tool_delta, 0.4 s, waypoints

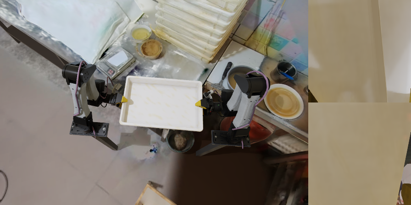R 259 978 374, -99 12 2, 12 99 -5, 78. L -155 966 402, 98 5 -18, 2 -99 -17, 79. Camera 1003, 1 92 38, 100 -1 0

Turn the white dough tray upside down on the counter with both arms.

R499488499504498495479 L500502501503503487479
